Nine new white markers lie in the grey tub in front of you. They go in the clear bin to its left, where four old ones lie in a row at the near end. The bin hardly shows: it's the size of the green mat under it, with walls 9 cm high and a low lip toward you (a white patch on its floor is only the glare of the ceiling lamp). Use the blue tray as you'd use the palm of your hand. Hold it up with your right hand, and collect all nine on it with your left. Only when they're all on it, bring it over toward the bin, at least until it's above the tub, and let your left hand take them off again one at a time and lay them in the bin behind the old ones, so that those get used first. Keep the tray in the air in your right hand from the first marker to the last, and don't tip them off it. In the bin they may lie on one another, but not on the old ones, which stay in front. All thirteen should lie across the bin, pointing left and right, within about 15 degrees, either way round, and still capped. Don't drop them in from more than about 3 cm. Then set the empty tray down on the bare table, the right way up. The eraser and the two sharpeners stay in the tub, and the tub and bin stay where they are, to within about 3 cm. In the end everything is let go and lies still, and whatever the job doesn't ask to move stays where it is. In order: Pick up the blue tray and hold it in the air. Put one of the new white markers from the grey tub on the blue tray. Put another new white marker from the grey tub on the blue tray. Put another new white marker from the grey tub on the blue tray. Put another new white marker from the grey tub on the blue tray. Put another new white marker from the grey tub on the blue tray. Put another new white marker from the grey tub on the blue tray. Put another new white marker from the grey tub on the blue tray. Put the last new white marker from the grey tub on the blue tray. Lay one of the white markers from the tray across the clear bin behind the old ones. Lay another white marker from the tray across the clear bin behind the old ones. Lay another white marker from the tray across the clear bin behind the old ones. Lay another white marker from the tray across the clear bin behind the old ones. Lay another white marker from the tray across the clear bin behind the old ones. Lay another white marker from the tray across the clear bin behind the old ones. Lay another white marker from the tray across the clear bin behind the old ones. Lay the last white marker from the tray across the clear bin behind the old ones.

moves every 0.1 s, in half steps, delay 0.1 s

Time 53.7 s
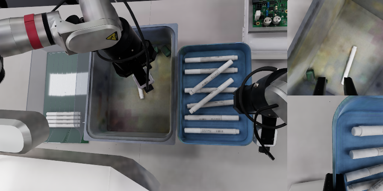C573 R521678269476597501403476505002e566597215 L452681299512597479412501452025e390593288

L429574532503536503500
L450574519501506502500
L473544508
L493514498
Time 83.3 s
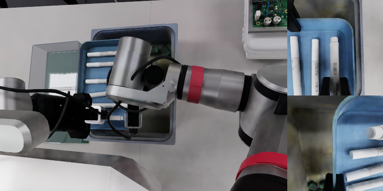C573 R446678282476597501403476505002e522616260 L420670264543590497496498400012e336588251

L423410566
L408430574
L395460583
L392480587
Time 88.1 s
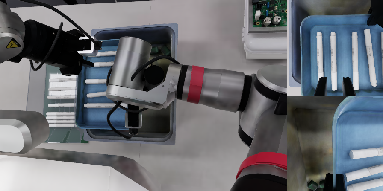C573 R446678282476597501403476505002e522616260 L418665305538593498495499400022e346585270

hold
L515524499
L530548499
L526560496500500500504
L516560496
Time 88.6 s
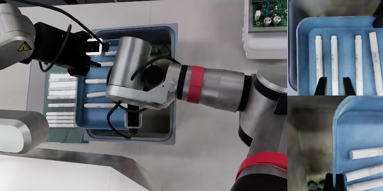C573 R446678282476597501403476505002e522616260 L421669305538593498495500400022e348588271

L506550493
L500538496
L499522498498498501484
L501508497498498501484
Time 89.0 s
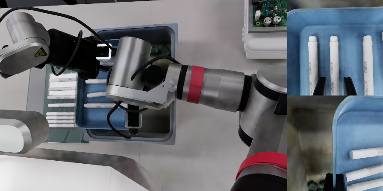C573 R446678282476597501403476505002e522616260 L423679305537593499496500400021e352594271

L501502497500500500491
hold
hold
hold
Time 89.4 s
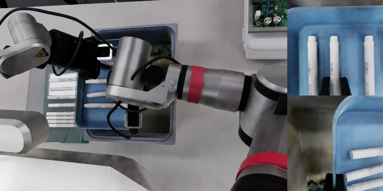C573 R446678282476597501403476505002e522616260 L423680305537593499496500400012e352594271

L499502498498500501505
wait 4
L497466499
L496432500
L475402512
L451390512
L421404518506498500500
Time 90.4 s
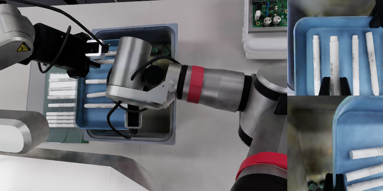C573 R446678281476597501403476505002e522616260 L419666304537593497496498400012e347586270

L402420518506498500500
L384458515504498500500
L378484517
L381528514503496501500
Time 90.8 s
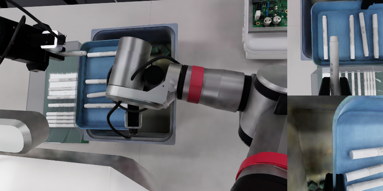C573 R446678282476597501403476505002e522616260 L398653306538593499495502400012e336571262

L392556516504496500500
L413586508503496501500
L428602508504496500500
L451614502
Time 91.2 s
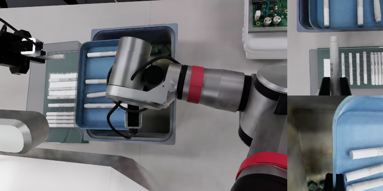C573 R446678282476597501403476505002e522616260 L377666309537593503496505400012e334574257

L462620502
L477622502502496499500
L484622502
L493606498
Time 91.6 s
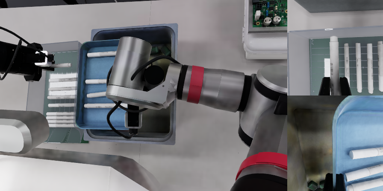C573 R446678282476597501403476505002e522616260 L369691310537593505497507400012e340591257

L498588501
L503562507
L505544507
L504520509
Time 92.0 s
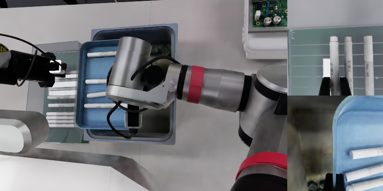C573 R446678282476597501403476505002e522616260 L368709309537593504497506400012e350605259

L503504507
L501496508
L502496506
L502496506
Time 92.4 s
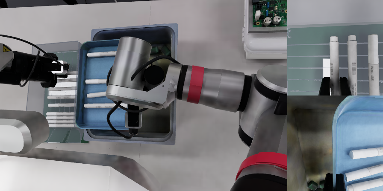C573 R446678282476597501403476505002e522616260 L369711309537593504497506400012e353607260

L500498506
L500498504
L500498504
hold
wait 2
